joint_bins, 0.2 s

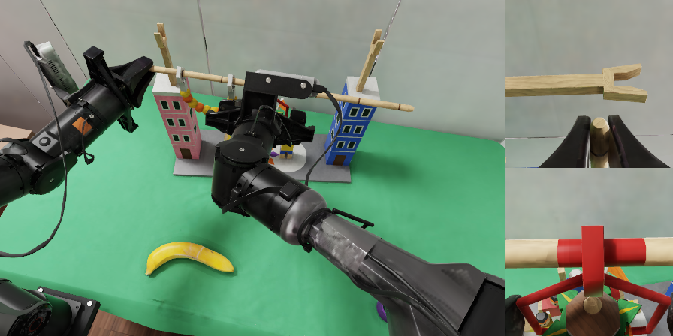R joints 60 102 -84 -65 57 87, 376 -10 287, 86 1 -51, 1 -100 0, 83. L joints -12 71 -34 13 -33 -101, 379 194 338, 94 -34 0, 0 0 100, 10. Camera 10 -66 724, 49 11 -86, 21 -98 0

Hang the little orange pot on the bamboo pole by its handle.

138 122 128 131 141 125 210 128 128 128 128 128 127 0
